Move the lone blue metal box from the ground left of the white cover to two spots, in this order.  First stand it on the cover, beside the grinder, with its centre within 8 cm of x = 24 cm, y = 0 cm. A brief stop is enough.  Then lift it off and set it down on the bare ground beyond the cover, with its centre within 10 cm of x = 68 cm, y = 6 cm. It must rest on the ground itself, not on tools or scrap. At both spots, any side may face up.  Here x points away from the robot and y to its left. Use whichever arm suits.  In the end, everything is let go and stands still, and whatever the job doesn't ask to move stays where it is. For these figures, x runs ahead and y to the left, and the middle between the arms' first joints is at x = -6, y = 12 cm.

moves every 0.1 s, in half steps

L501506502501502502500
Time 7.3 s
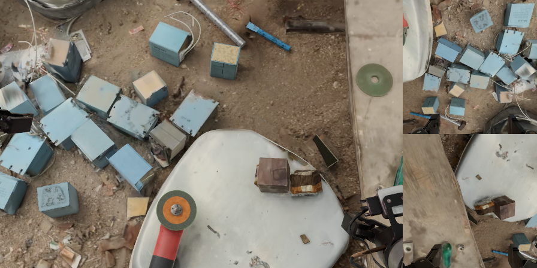C569 R580699285511588545404496529087 L408695339517587546405502530088

L504526509498506505500
L509558516496514510500
L512596525492524518500
L513638531488534524500
L512676534486544529500
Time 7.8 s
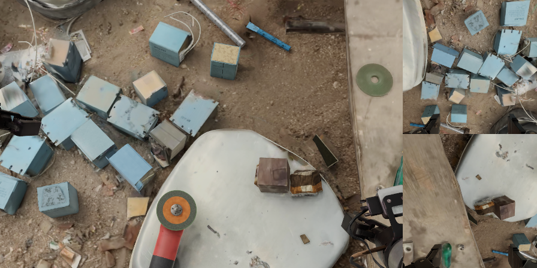C569 R580699285511588545404496529087 L409705342515590542408497538088

L504710531483554533500
L496738521480562536500
L485760506476568536500
L484704498481552527500
L473710483478556526500
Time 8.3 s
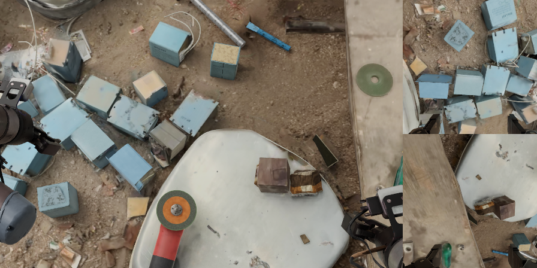C569 R580699285511588545404496529087 L409739345509595529425487565088

L464716465478558524500
L453732448474564526500
L442740428471568525500
L436732414470570521500
L432712403470566517500
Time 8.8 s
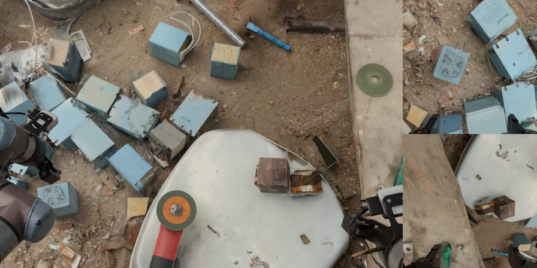C569 R580699285511588545404496529087 L402773337503599514452489587088

L434686397473560513500
L440654401476552510500
L450622415481544506500
L462586434484532504500
L475554456490520502500
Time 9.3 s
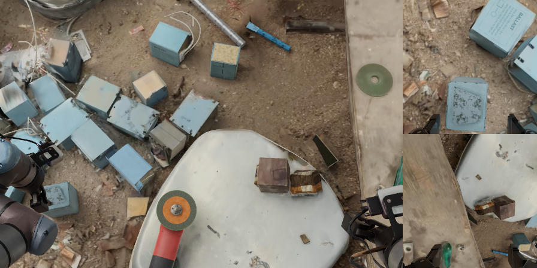C569 R580699285511588545404496529087 L394795324501600502476498597088

L485530474494512502500
L492516486496506502500
L495508493
L498504496
hold
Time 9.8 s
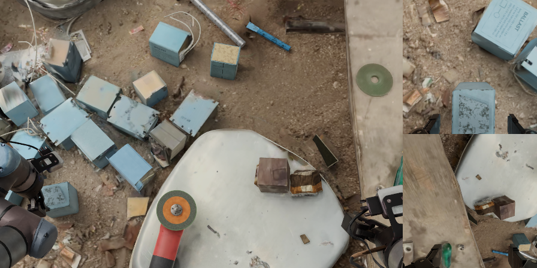C569 R580699285511588545404496529087 L392797322500600500480500598088

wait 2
L503514501
L507524501
L509530505
L510538504
L509542505502498499500
L508540503
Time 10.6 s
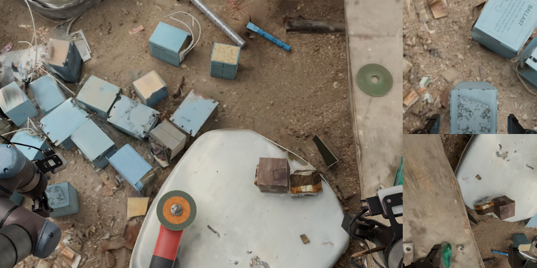C569 R580699285511588545404496529087 L393802322500600500480500598088

L505542502
L503542503
L503544501
L501548502
L500548500
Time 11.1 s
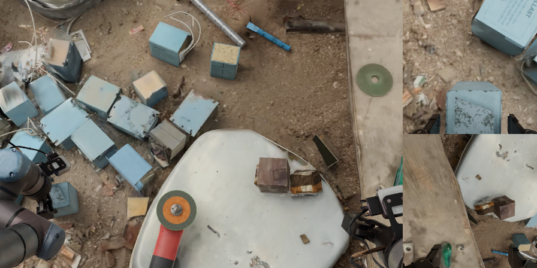C569 R580699285511588545404496529087 L394809323500600500479500598088

L500550500
L500550500
L500546500
L500538500
L500532500
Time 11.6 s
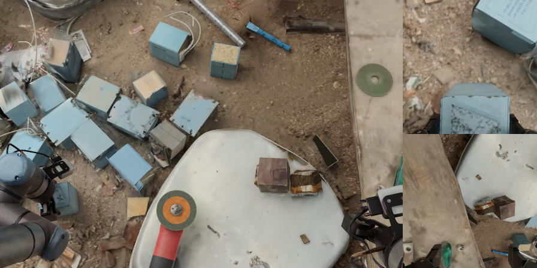C569 R580699285511588545404496529087 L394816323500600500479500598088

L500518500500500500460
L500508500500500500460
L500502500500500500460
hold
L501498502500500500460
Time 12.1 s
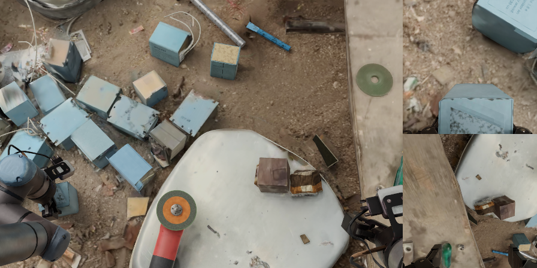C569 R580699285511588545404496529087 L394817322500600500479500598075

L501496502500500500460
L501484502500500500460
L503472501
L512444502
L518420501
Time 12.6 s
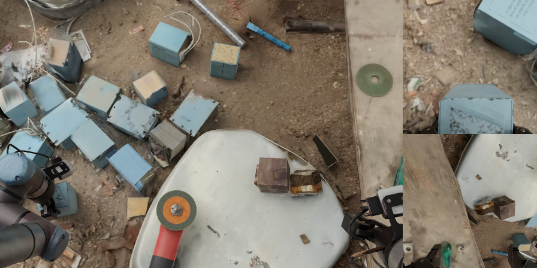C569 R580699285511588545404496529087 L394816322500600499479501598075

L536390494
L552366489
L571352484
L584344478
L569378483
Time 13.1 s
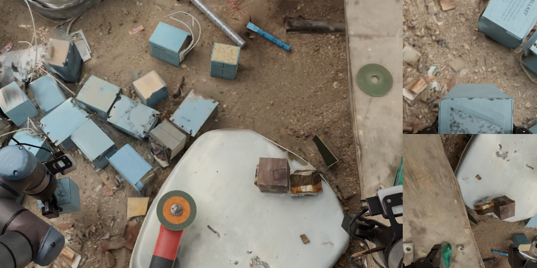C569 R580699285511588545404496529087 L402796320500600499479500598075

L577380477
L584380474
L601374472
L613366469
L589394474
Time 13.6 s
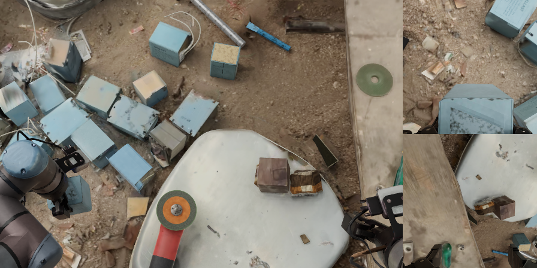C569 R580699285511588545404496529087 L415778316499600500479500598075

L594394472
L598392470
L612384467
L624376464
L598402470
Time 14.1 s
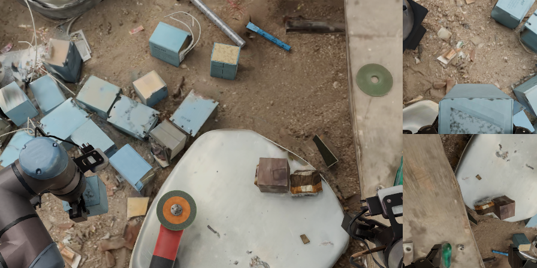C569 R580699285511588545404496529087 L430762311499600500479500598075

L570430480
L542458487
L524476495
L513486499
L509492501
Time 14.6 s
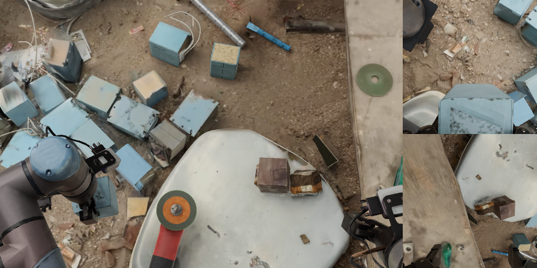C569 R580699285511588545404496529087 L436756309499600500479500598075

L507494501
L505494502
L505494502
L525492503
L582484501
L664476493
L757474472
L728478471
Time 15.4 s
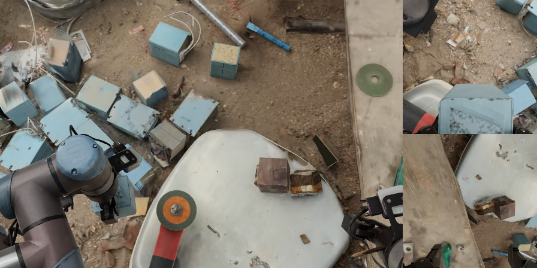C569 R580699285511588545404496529087 L452754308499600500479500598075

L784488438
L715496444
L759508409
L696508424
L728520391
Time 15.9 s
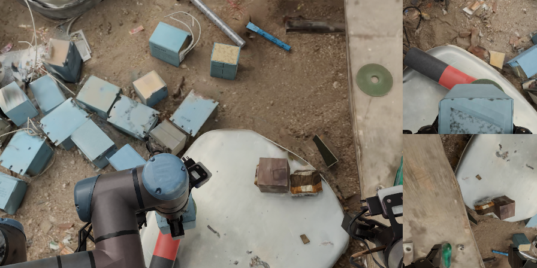C569 R580699285511588545404496529087 L487754299499600500479500598075

L726528372
L681524393
L649522404
L595514437
L559508460
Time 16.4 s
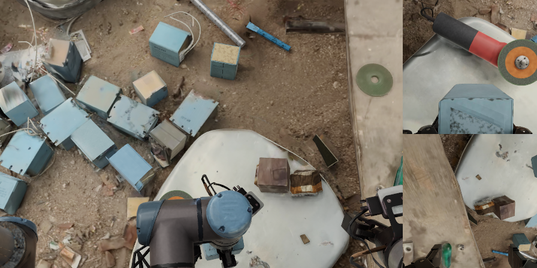C569 R580699285511588545404496529087 L512758284499600500479500598075

L534502477
L520498490
L511496495
L507496497
L508496499
L508496499
L506496500
L508514499
L513558499
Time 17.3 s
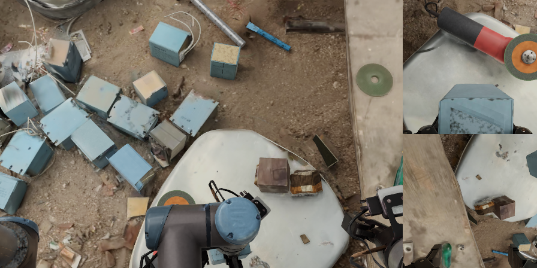C569 R580699285511588545404496529087 L515759282499600500479500598075

L514614498
L508664499
L502684499
L497662499
L496614500
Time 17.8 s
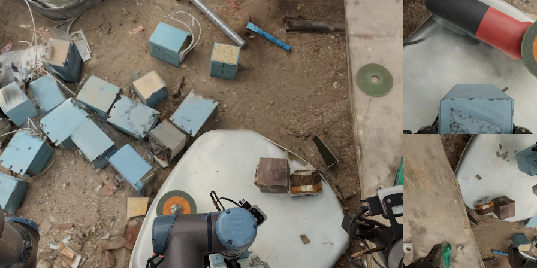C569 R580699285511588545404496529087 L516781282499600500479500598075

L497568499
L500534500
L502516499
L504506498
hold
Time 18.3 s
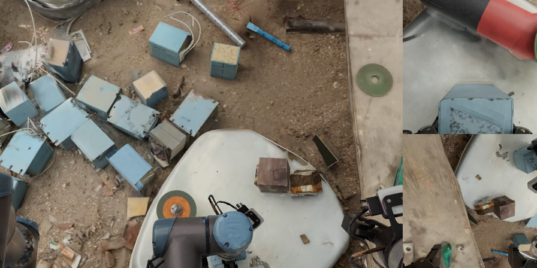C569 R580699285511588545404496529087 L515788282500600500479500598075

hold
L502496499
L502496499
L502498499
L502500499
L502502499
L500504500
L500504500
L500506500
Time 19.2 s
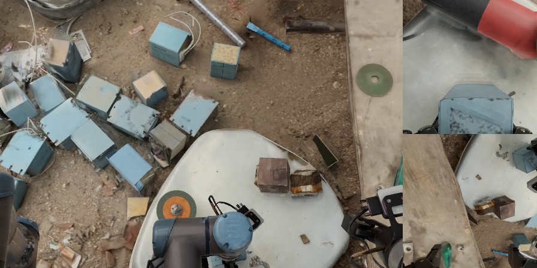C569 R580699285511588545404496529087 L515789282500600500479500598075

L500506500
L501506502
L501506502
L501506502
L500504500
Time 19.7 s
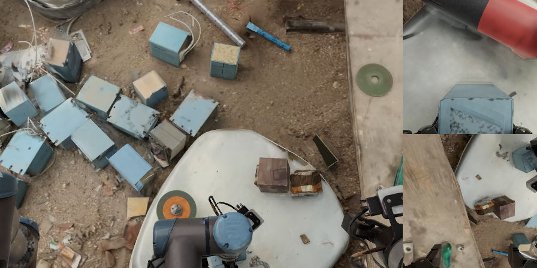C569 R580699285511588545404496529087 L515790282500600500479500598075

L500506500
L500506500
L500506500
L500508500
L498508501
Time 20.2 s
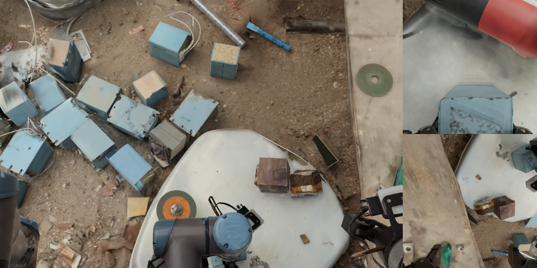C569 R580699285511588545404496529087 L516790282500600500479500598075

L498508501
L496510502
L500500500
hold
L500498500
hold
L500498500500500500514
L500498500500500500513
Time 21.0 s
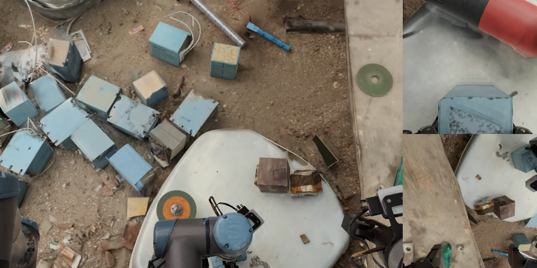C569 R580699285511588545404496529087 L516790282500600500479500598075

L500498500500500500513
L500498500500500500513
L498498501500500500510
hold
hold
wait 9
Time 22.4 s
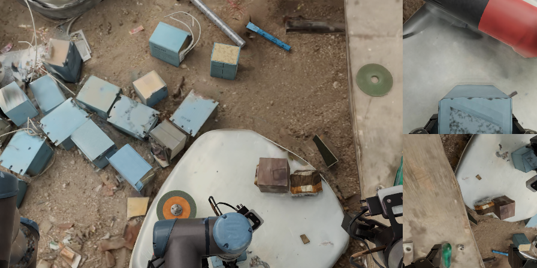C569 R580699285511588545404496529087 L516790282500600500479500598087

L500502500500500500460
L502502499500500500460
L502502499500500500460
hold
L500502500500500500460
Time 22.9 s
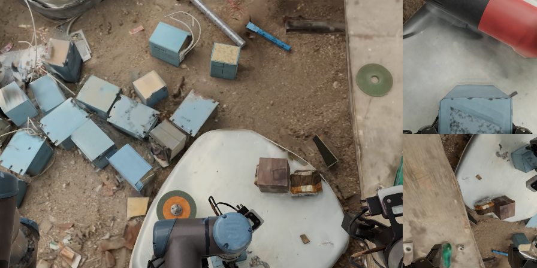C569 R580699285511588545404496529087 L516790282500600500479500598075

L500502500500500500460
L500500500500500500460
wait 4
L501490502
L501478502
L502448510
L508420518
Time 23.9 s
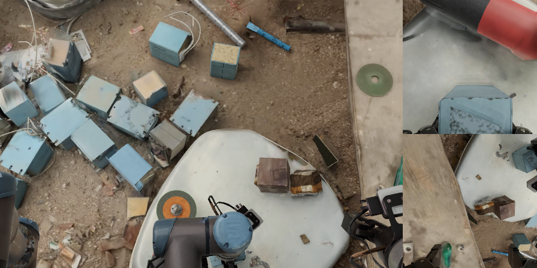C569 R580699285511588545404496529087 L515789282499600500479500598075

L515390537
L519370553
L522360569
L523356581
L525356592
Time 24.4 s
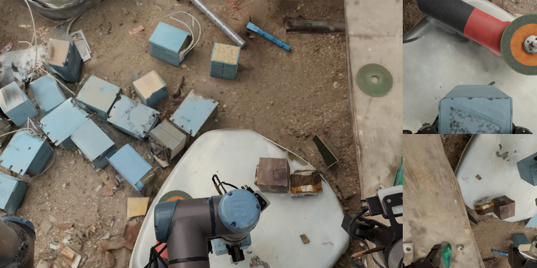C569 R580699285511588545404496529087 L517771290499600500479500598075

L526358600
L521390578
L516422554
L510452530
L507474517
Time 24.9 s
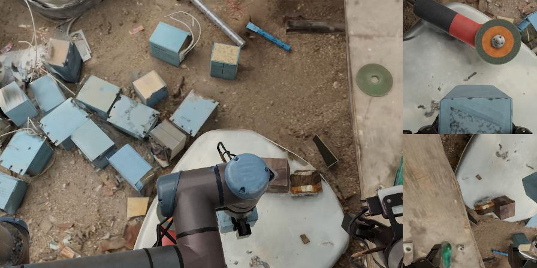C569 R580699285511588545404496529087 L520756301500600500479500598075

L505486507
L503496501
L501504497
L500508496
L500508494
L504508500
L519504514
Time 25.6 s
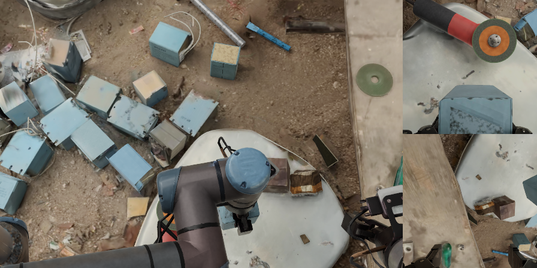C569 R580699285511588545404496529087 L520754302500600500479500598075

L538498540
L562494572
L583490607
L599490641
L606494675
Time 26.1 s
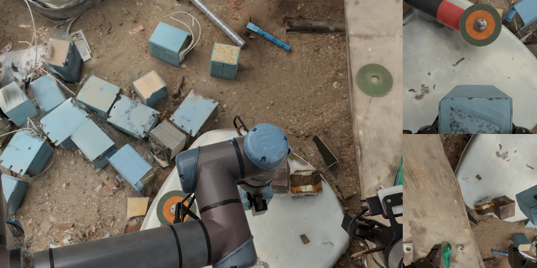C569 R580699285511588545404496529087 L530752315500600500479500598075

L606502705
L599512730
L585524748
L558526694
L543534699
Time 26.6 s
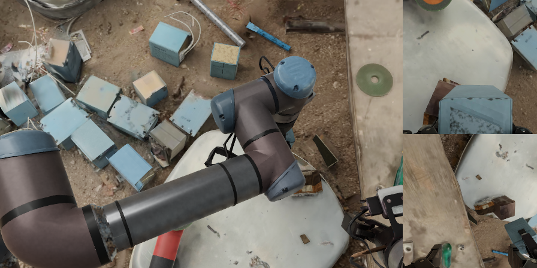C569 R580699285511588545404496529087 L543752345500600500479500598075

L526542701
L515552715
L499558719
L486562707
L476560683
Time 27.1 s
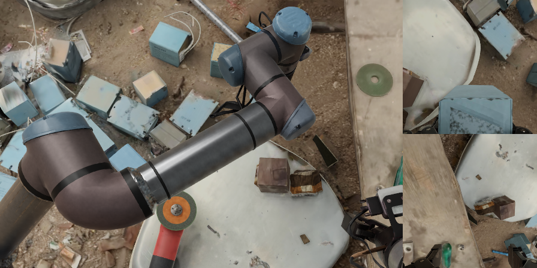C569 R580699285511588545404496529087 L545758380500600500479500598075

L472554648
L477544607
L485532564
L493524535
L500516515
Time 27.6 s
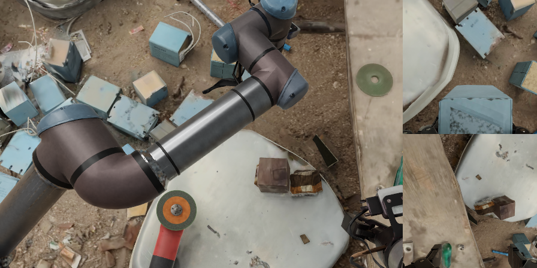C569 R580699285511588545404496529087 L541763396500600500479500598075

L503512503
L506510498
L507510495
L507510495
L507508495
L507508495
L505508496
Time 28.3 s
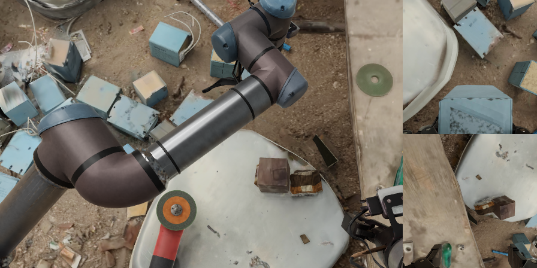C569 R580699285511588545404496529087 L541764397500600500479500598075

L505506496
L503506497
L503504497
L506532500
L514606507
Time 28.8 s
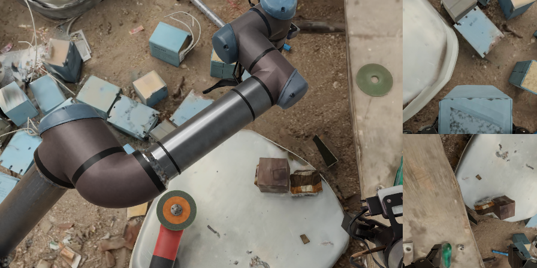C569 R580699285511588545404496529087 L542766397500600500479500598075

L516702513
L512784513
L508746508
L496754502
L488708498
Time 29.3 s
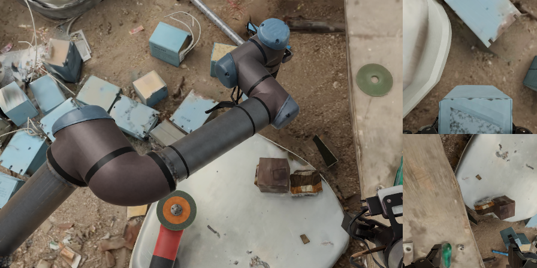C569 R580699285511588545404496529087 L544799398500600500479500598075

L488650496
L490598496
L495554498
L497526499
L497512499
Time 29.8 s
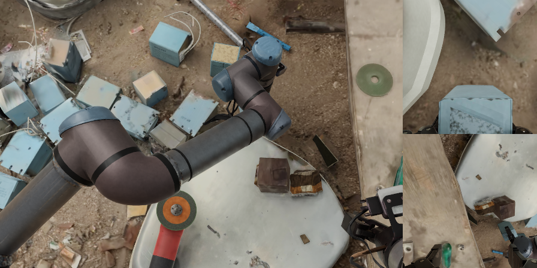C569 R580699285511588545404496529087 L543814398500600500479500598075

L499506498
L499504498
L499504498
L500506500
L500508500
L500508500
L500508500
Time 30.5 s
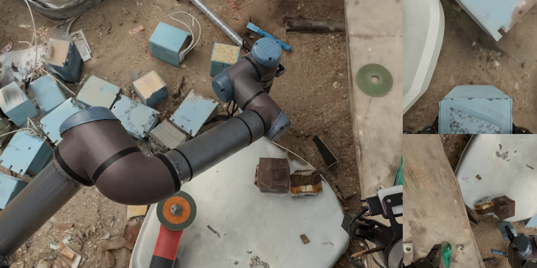C569 R580699285511588545404496529087 L542815398500600500479500598075

L500508500
L500508500
L500508500
L500508500
L499508498
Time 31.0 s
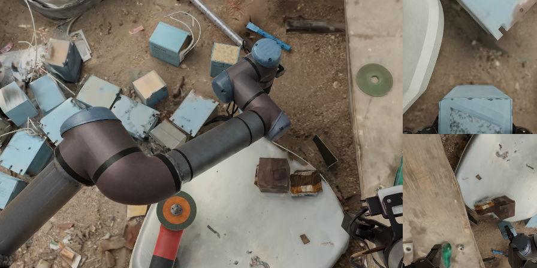C569 R580699285511588545404496529087 L543816398500600500479500598075

L499510498
L499510498
L499508498
L499510498
L497510499
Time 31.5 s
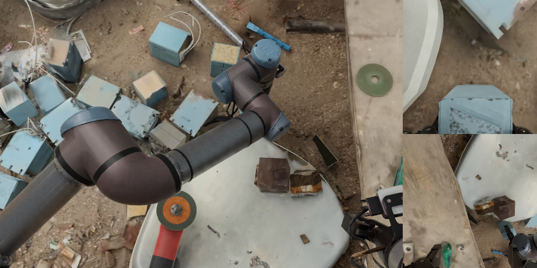C569 R580699285511588545404496529087 L543817398501600500479500598075

L497512499
L497514499
L497514497
L497516497
L495518498
L495518498
L500500500500500500490
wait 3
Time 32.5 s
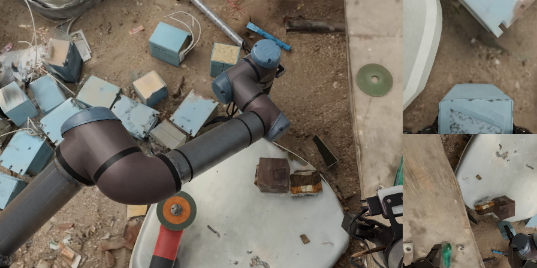C569 R580699285511588545404496529087 L543817398501600501479500598075

L499498498500500500514
L499498498500500500513
L499496498500500500513
L499496498500500500513
L497494499500500500510
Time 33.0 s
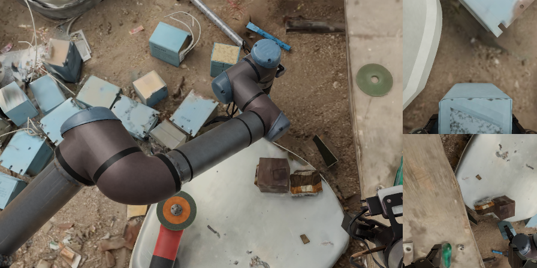C569 R580699285511588545404496529087 L543817399502600501479500598087

L497496499
L497480499
L497464499
L497426499
L497388499
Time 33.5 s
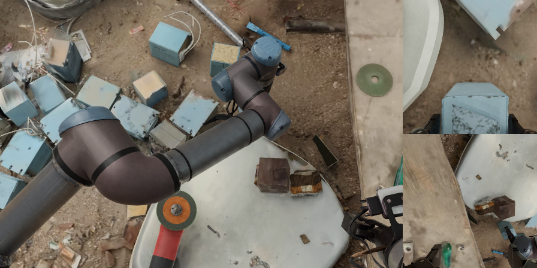C569 R580699285511588545404496529087 L543813399502600501479500598087

L499354498
L497330499
L497362499
L497402499
L497442499
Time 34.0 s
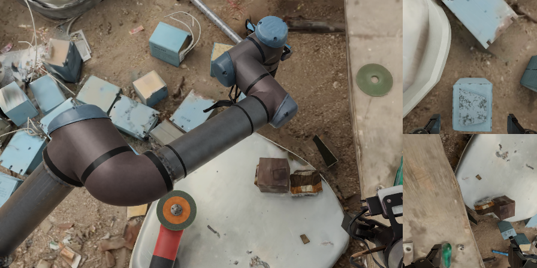C569 R580699285511588545404496529087 L543792399502600501479500598087

L497472499
L497486499
L499494498
hold
hold
